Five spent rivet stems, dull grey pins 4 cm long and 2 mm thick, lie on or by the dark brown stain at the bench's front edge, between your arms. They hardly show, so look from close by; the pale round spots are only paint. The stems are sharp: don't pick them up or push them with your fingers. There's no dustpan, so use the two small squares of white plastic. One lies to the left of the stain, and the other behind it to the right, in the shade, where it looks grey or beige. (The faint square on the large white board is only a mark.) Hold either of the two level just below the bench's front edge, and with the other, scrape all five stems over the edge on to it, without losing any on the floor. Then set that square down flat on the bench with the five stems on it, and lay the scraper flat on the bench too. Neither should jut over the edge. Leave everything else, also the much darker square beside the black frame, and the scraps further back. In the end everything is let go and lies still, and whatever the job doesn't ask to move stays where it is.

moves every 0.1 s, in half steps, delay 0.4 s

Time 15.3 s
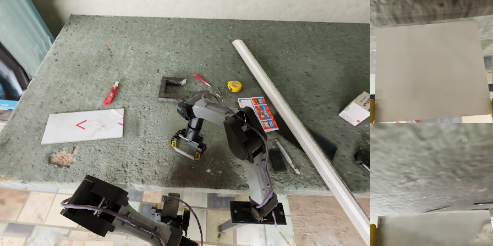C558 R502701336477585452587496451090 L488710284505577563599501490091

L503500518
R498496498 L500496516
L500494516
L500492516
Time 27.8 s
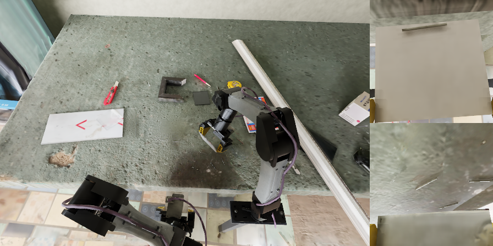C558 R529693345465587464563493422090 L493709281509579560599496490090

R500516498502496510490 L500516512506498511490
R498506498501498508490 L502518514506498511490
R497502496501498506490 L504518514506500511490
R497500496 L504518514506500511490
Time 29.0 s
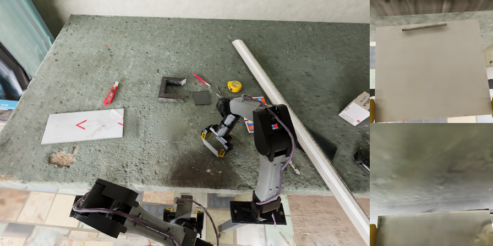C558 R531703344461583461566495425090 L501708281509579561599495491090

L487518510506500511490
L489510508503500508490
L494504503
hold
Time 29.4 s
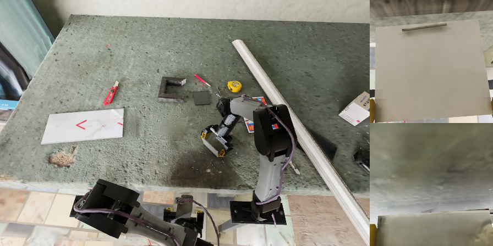C558 R531703344460583461566496425090 L501709281508578562600498491090

hold
L499500504
L500500510
L500500514
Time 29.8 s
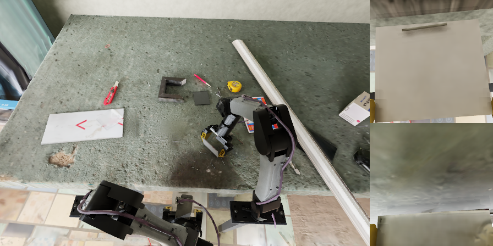C558 R531703344460583461566496425090 L499711282505578563600501491090

L500500514
L500502512
L502502510
L503502508
L505500509499502494490
L505500509499502494490
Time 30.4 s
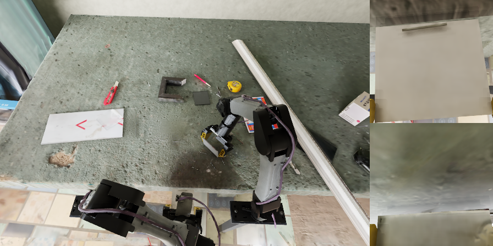C558 R531703344460583461566496425090 L499711285503577563600503491090

L505498509
L505496509
L505496509499498494490
L504496510499498494490
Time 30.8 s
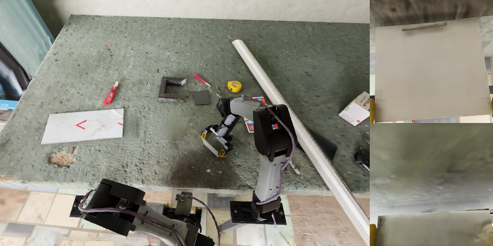C558 R531703344460583461566496425090 L499712285503578563599504490090

L505496509499498494490
L505496509
L505496507
L505496507
L505496507
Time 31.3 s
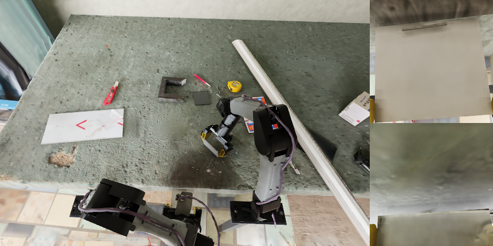C558 R531703344460583461566496425090 L499712285504578563599503490090

L505496507
L505496507
R500502500 L504496510
R500506500 L505496507
R500508500 L505496507
R500510502 L505496507
R498510502 L505496507
R498512502 L505496509
R500514502 L505496507
R500516502 L503496508
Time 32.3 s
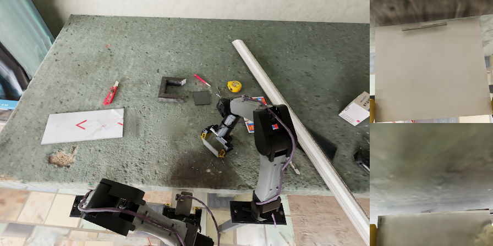C558 R531703344460583461566496425090 L499712285504578563599503490090

R500516500 L503496508
R500518500 L505496507
R500520500 L505496507
R500520500 L505496507
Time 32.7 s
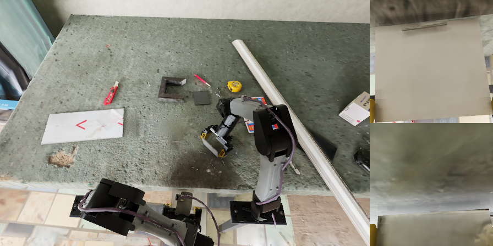C558 R531703344460583462566497425090 L499712285504578563599503490090

R500520500 L505496507
R500522500 L505496507
R500520500 L505496507
R500520500 L505496507
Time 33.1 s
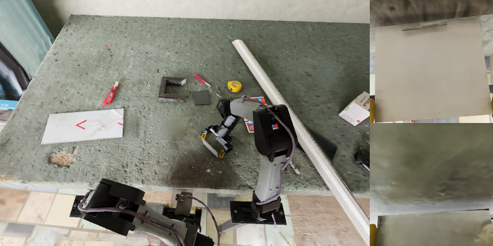C558 R531704344460584462566497425090 L499712285504578563599503490090

R500520498 L503496508
R500520498 L504496510
R500520498 L505496509
R500520498 L505496507
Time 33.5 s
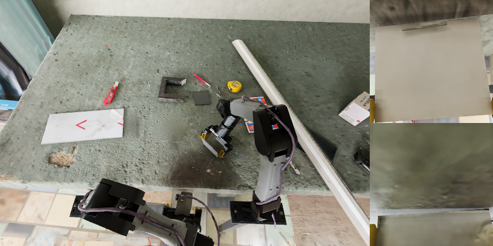C558 R531704344460584463566498425090 L499712285504578563599503490090

R500520498 L503496508
R500500500500500500490 L505496507
L505496507
L505496507
L505494509
R500502500500498498490 L503496508
R498502498497498496490 L503496506
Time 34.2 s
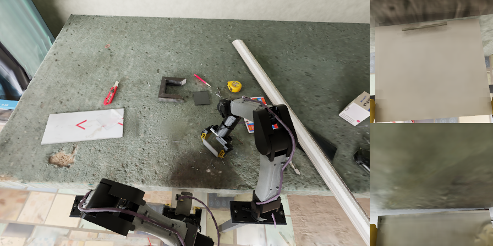C558 R531704345459583463565498424090 L499712285504578563599503490090

R493502497497496496490 L503496506500500498490
R489502494497494496490 L501498504
R477502483497488496490 L501498504
R466502477497484496490 L500498502500500500490
R459502470498482498490
R457502470498482498490
R461502470498484498490
R463502469498484498490
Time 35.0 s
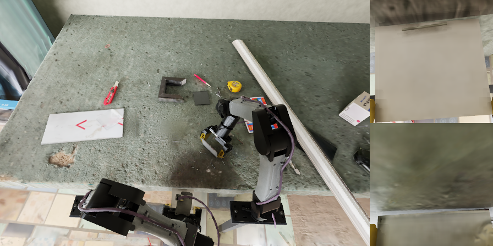C558 R529704343461584461568497427090 L499712285504578563599503490090

R463502467498484498490
R463502467498484498490
R464502465498484498490
R466502465498484498490
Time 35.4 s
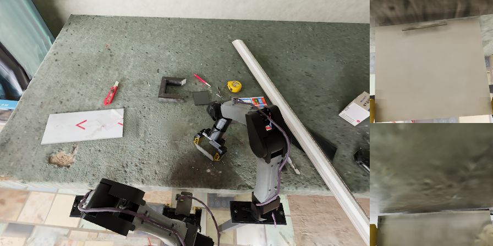C558 R523705339466584457575497434090 L499712285504578563599503490090

R466502463498484498490
R468502461498484498490
R470502460498484498490
R470502460496484499490
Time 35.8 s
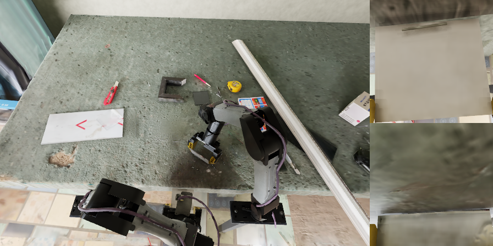C558 R518705334470584454581497441090 L499712285504578563599503490090

R471502458496482499490
R471502456498482498490
R473502456498482498490
R473502454498482498490
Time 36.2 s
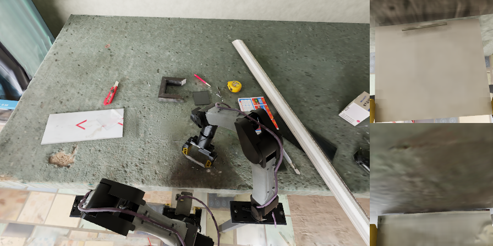C558 R513705328474584452586497449090 L499712285504578563599503490090

R475502455498482498490
R477502455498484498490
R479502455498484498490
R481502454498484498490
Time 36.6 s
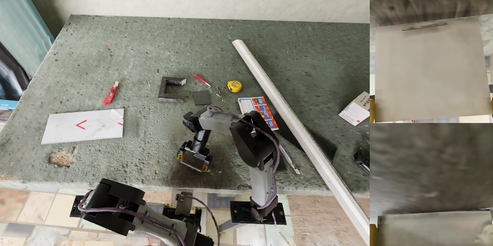C558 R508705322479584450591497458090 L499712285504578563599503490090

R480502452498482498490
R480502448497482496490
R482502448497482496490
R484502452497482496490
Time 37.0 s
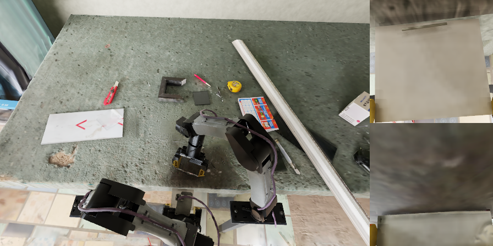C558 R504705317484584448594497466090 L499712285504578562599503490090

R487502453497484496490
R487502453497484496490
R488502449497482496490
R488502449497482496490
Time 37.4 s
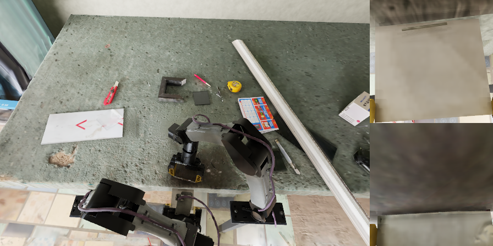C558 R501705309489584447597497476090 L499712285504578562599503490090

R494498464497488496490
R499496480497494496490
R507486509
R515476530
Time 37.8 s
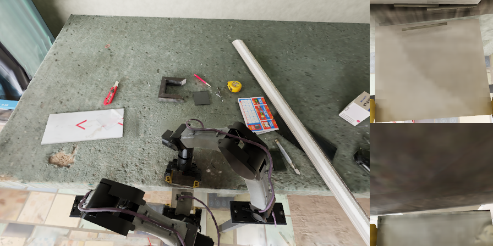C558 R498705302494584446599497485090 L499712285504578562599503490090

R532462548499512496490
R548452559501524496490
R545458540501520494490
R550446533503524495490
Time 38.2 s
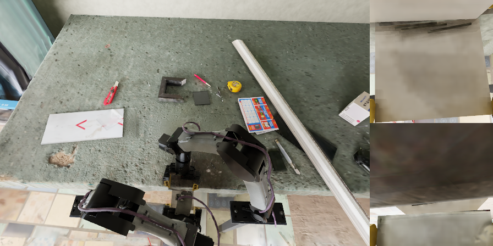C558 R498704301496584445599497487090 L499712285504578562599503490090

R552440532505528495490
R546446525503526495490
R552444534505532493490 L500498500
R556446536505534491490
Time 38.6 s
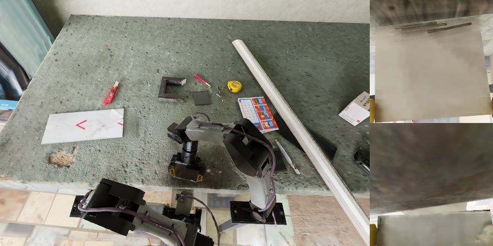C558 R504701311490584447597496475090 L499712285504578562599503490090

R551452527503530491490
R554448532503532493490
R556446534503536493490
R548452525503530493490
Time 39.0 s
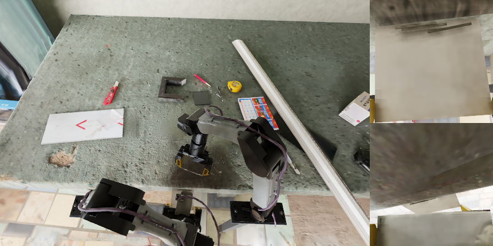C558 R510695317483586452592496461090 L499712285504578562599503490090

R551448530503532493490
R554444532505534493490 L500498498
R543450528503530493490
R546442537507532495490
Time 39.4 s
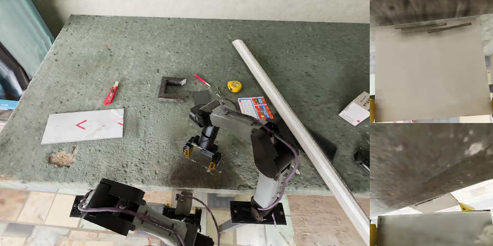C558 R518689325477588458583495445090 L499712285504578562599503490090

R549438541507536495490
R541444532508530497490
R546442533507532495490
R543444530507530495490
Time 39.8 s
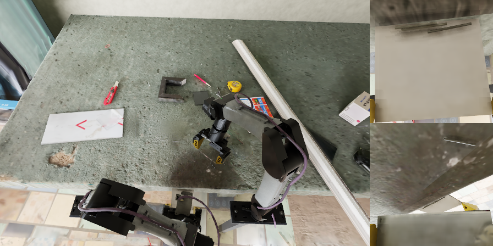C558 R525685330473589463573493432090 L499712285504578562599503490090

R541444532507530495490
R531454519506522497490
R526458514506518497490
R522460511504516497490 L500500498
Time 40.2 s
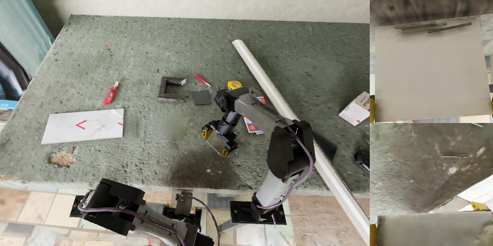C558 R531680337470590470561494421090 L499712285504578562599503490090

R522458513506516497490
R523460515506516499490
R520464509506514499490
R517464507506512499490
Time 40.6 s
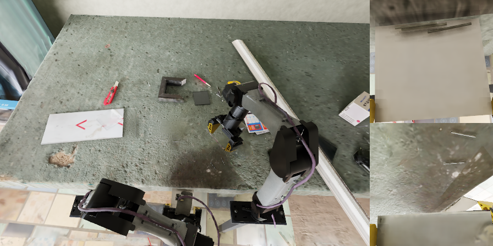C558 R536677341468591474553494415090 L499712285504578562599503490090

R515464508506510499490
R516462510506510499490
R513466506506510499490
R510470502504508499490
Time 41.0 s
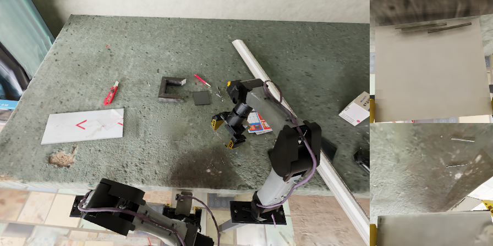C558 R538675343468592477547495412090 L499712285504578562599503490090

R506474499504506499490
R506474497
R504474497
R504474497
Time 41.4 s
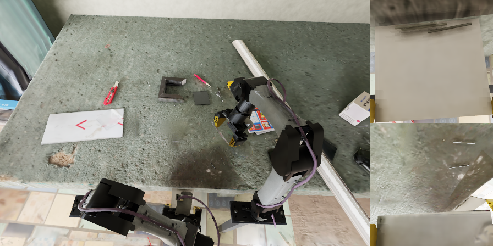C558 R540673345467592479544495410090 L499712285504578562599503490090

R504476499
R504484499
R502494498
hold
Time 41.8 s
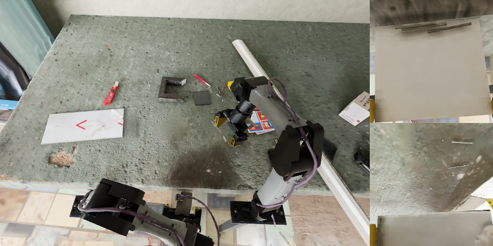C558 R540672345467592480543495410090 L499712285504578563599503490090

hold
hold
R509530491498496502490 L500500498
R520556483495494507490 L499502496502500498490
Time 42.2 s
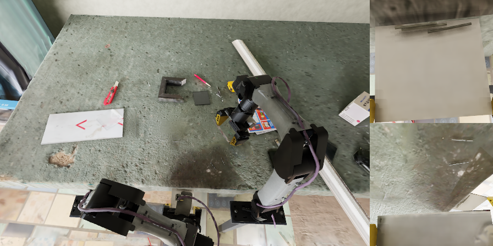C558 R541670345467592482542497409090 L499712285504578563599503490090

R521564480495494509490
R520570485498490514490 L500502498506498497490
R515570490503488518490 L500504498505498495490
R511562490505488519490 L500504498505498495490
R511566490505488519490 L501506494
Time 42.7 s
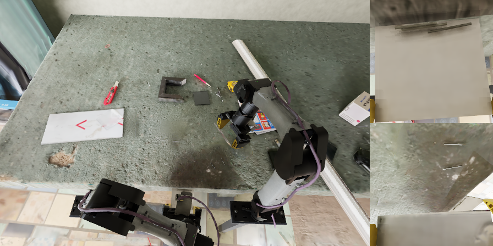C558 R543674342467592478541493409090 L499712285504578563599503490090

R511570490505486521490 L498508490
R511566490505488519490 L498508490
R512572488503488520490 L510508486
R514580486499486520490 L524508486
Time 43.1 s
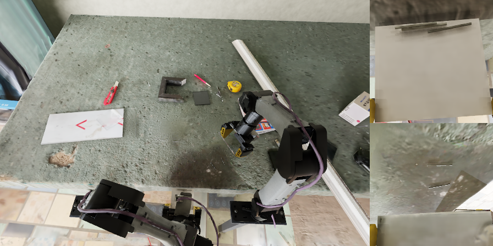C558 R548686338463589473544491410090 L499711285505575565600501490090

R510578484497488519490 L526510486
R503554491498490514490 L528516487496500503490
R494528499504492512490 L529518491497500507490
R490514504504494510490 L541518494497500507490
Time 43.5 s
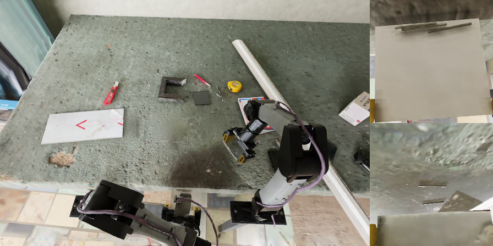C558 R552695335458587472547495412090 L500709284506575566600500490090

R491512497501496508490 L550520494
R491512495499496508490 L547522501499500506490
R491512493497496509490 L539524504499500508490
R493510493497498507490 L531524503499500508490
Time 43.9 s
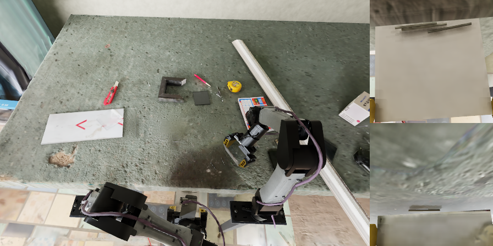C558 R553701334457585471549495413090 L505709282507575565600499490090

R495508495 L519522503499500508490
R497504496 L515522504499500506490
L513524504499500506490
L517524503
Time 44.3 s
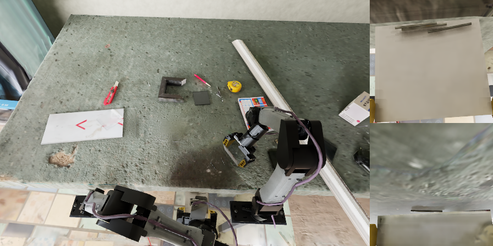C558 R553701334455584471551497414090 L514709281507576565600498490090

L518526501
L518524501
L516524501
L511524504
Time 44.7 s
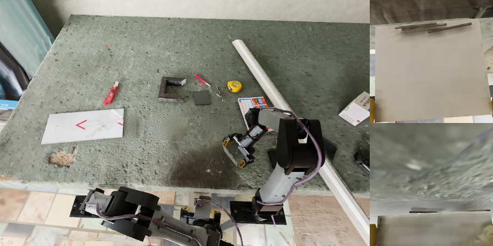C558 R552702334454584470551498414090 L517708281507576565600499490090

L507524505
L503526504
L502526502
L502526502
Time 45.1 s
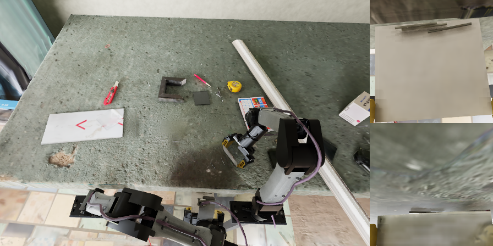C558 R552702334454584470551498414090 L520708281507576565600499490090

L502526502
L502522502
L502514500
L506506497
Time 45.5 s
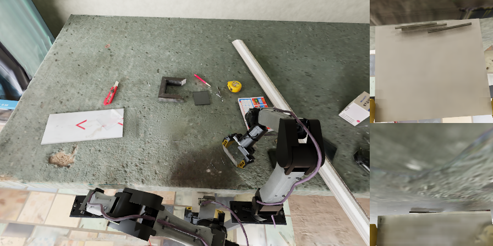C558 R552702333454584470551498414090 L520709282506576565600500490090

L505502495
L503502495
hold
hold
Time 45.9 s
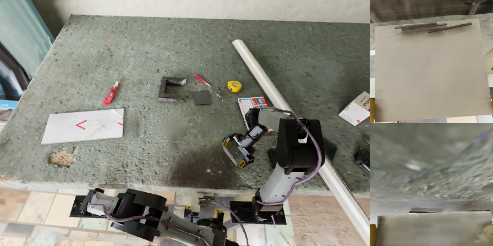C558 R552702333454584470551498414090 L519711282505575566600502490090

L500500502
L499500506
L500500510
L498500514
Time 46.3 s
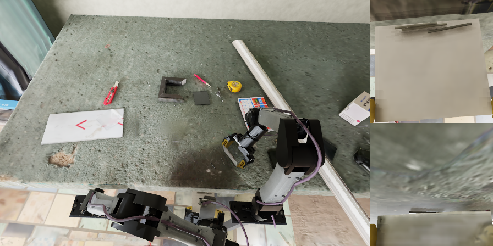C558 R552702333454584470551498414090 L520712282505576565600501490090

L496502515
L494502513
L492504513
L490504512
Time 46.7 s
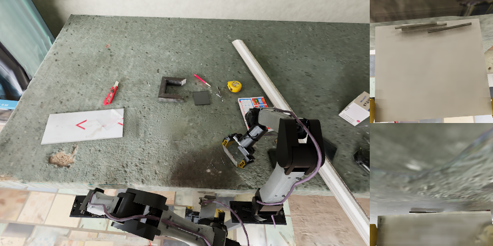C558 R552702333454584470551498414090 L521712283506576565600501490090

L489502510
L489500510
L489498510
L490496512
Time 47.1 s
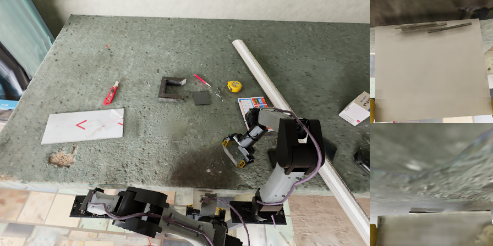C558 R552702333454584470551498414090 L521712284506576565600500490090

L489494510
L489494510
L491492509
L491492509
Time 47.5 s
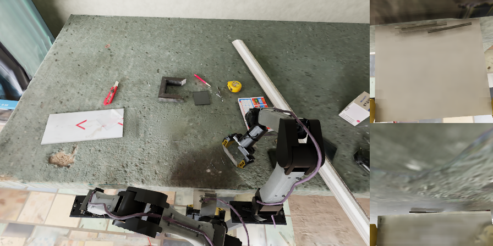C558 R552702333454584470551498414090 L521713284506576564599501490090

L493492509
L493492509
L493492509
L493492509
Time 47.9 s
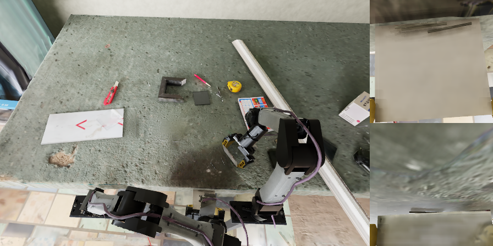C558 R552702333454584470551498414090 L521713284507577564599500490090

L493494509
L493494509
L493494507
L493494507
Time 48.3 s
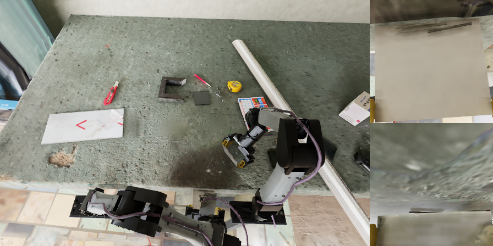C558 R552702333454584470551498414090 L521713284507577563599500490090

R500502500 L493494507
R500504500 L493494507
R500508500 L493494507
R500508500 L493494507
R500510502 L493494507
R501510506 L493494507
R499510508 L493496507
R500510510 L493496507
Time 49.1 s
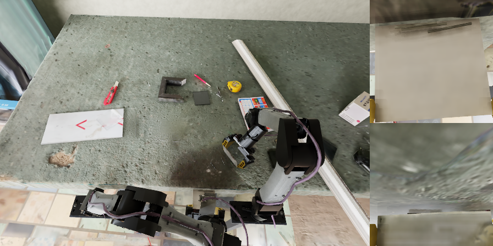C558 R552703333454583469551496414090 L521713284507577563600500490090

R500512510 L493496507
R500512510 L493494507
R500512510 L493496507
R500512510 L493496507
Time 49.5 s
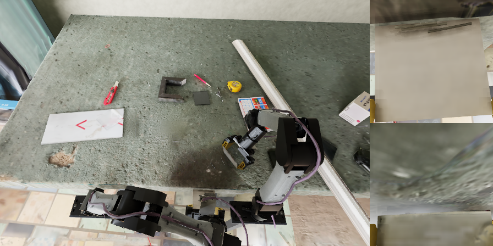C558 R552704332454583468551495414090 L521713284507577563600500490090

R500512510 L493494507
R500500500500500500490 L493496507
L493496507
L493496507
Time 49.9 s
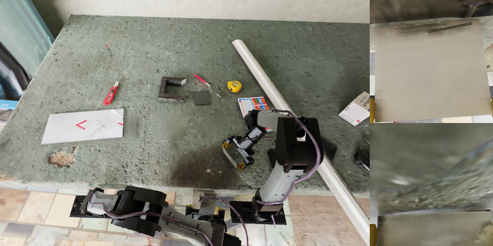C558 R552705332453583468551495414090 L521713284507577563600500490090

L493496507
R498502498502498502490 L495496507
R496502499505498503490 L495498507
R491502495505496503490 L497498505502500502490
R485502494504492501490 L497500505
R476502490504484501490 L499500504
R463502483504478499490 L498502502500500500490
R454502479504472499490
R452502477504472501490
R456502478504474501490 L498502502
R456502480504474501490 L498502502
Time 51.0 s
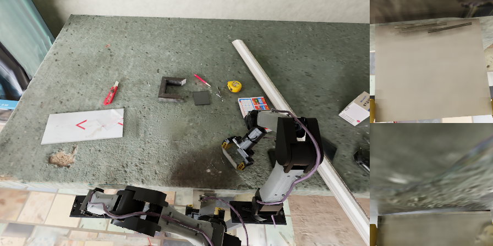C558 R551705331453582467552496415090 L521713284507577563600500490090

R458502480506474501490
R458502478506474501490 L498502502
R460502478504474501490
R460502476505474503490 L498502502
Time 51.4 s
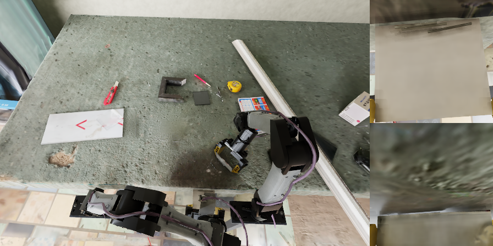C558 R543705327459582460565495424090 L521713284507578563600499490090

R460502476505474503490
R462502476505476503490
R461502474505476503490
R461502472505476503490 L498502502
